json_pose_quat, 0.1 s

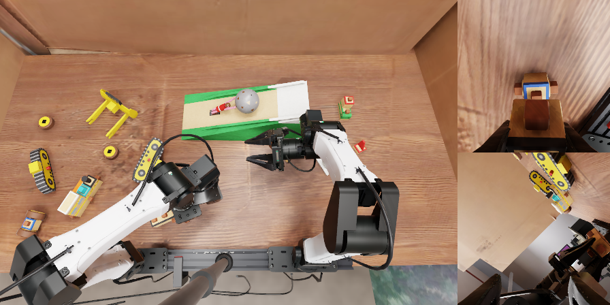R 287 -92 186, 2 98 -20, -72 -12 -69, 44. L 147 84 117, -5 4 -100, -93 -36 3, 32. Camera 53 -33 850, 33 0 -95, -1 -100 0
{"right": {"position": [0.287, -0.092, 0.186], "rotation": [0.586, -0.710, 0.307, 0.241], "gripper": 0.044}, "left": {"position": [0.147, 0.084, 0.117], "rotation": [0.002, -0.824, 0.566, 0.032], "gripper": 0.032}}

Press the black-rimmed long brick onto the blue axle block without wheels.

{"right": {"position": [0.289, -0.093, 0.186], "rotation": [0.587, -0.710, 0.306, 0.238], "gripper": 0.045}, "left": {"position": [0.142, 0.097, 0.100], "rotation": [0.064, -0.832, 0.543, 0.095], "gripper": 0.000}}
